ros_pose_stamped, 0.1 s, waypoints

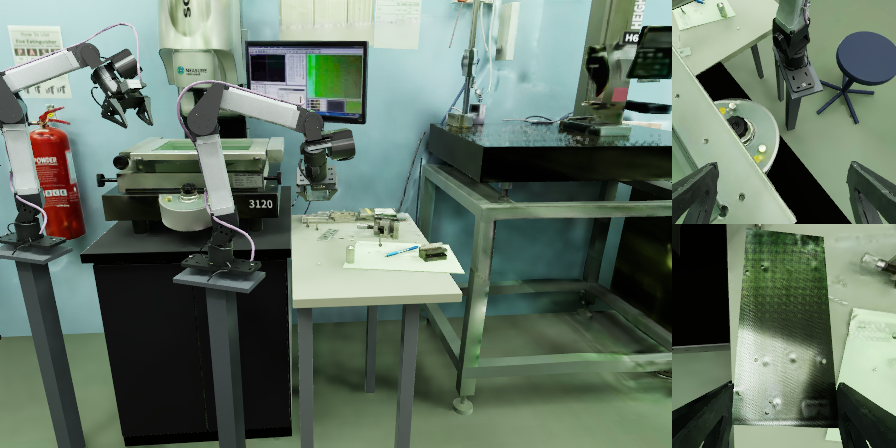R 201 -510 175, 53 12 -84, 29 -96 5, 59. L 133 -4 367, -23 -69 -69, -95 31 1, 74. Camera -991 -888 515, 91 25 -32, 27 -96 1
right_pose: {position: {x: 0.2011, y: -0.5098, z: 0.1749}, orientation: {x: -0.947, y: -0.149, z: -0.284, w: 0.020}}
right_gripper: {position: 0.0586}
left_pose: {position: {x: 0.1330, y: -0.0044, z: 0.3667}, orientation: {x: 0.540, y: -0.743, z: 0.229, w: 0.322}}
left_gripper: {position: 0.0740}

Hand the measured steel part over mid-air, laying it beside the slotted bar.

right_pose: {position: {x: 0.1920, y: -0.5015, z: 0.1235}, orientation: {x: -0.944, y: -0.154, z: -0.288, w: 0.042}}
right_gripper: {position: 0.0177}
left_pose: {position: {x: 0.1330, y: -0.0044, z: 0.3668}, orientation: {x: 0.536, y: -0.747, z: 0.226, w: 0.322}}
left_gripper: {position: 0.0737}
